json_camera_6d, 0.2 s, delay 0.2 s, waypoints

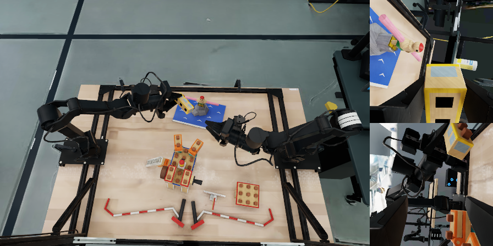R 94 13 868, -88 -41 25, 11 34 93, 54. L -28 -107 967, 89 -20 41, 24 -57 -79, 31. Camera 1034, 0 -42 -91
{"right": {"position": [0.094, 0.013, 0.868], "rotation": [0.464, -0.849, 0.253, 0.111, 0.338, 0.934], "gripper": 0.054}, "left": {"position": [-0.028, -0.107, 0.967], "rotation": [-0.394, -0.797, 0.457, 0.235, -0.568, -0.788], "gripper": 0.031}}

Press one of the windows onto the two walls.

{"right": {"position": [0.094, 0.006, 0.871], "rotation": [0.500, -0.814, 0.296, 0.065, 0.376, 0.924], "gripper": 0.053}, "left": {"position": [-0.013, -0.097, 0.947], "rotation": [-0.336, -0.833, 0.439, 0.161, -0.510, -0.845], "gripper": 0.000}}
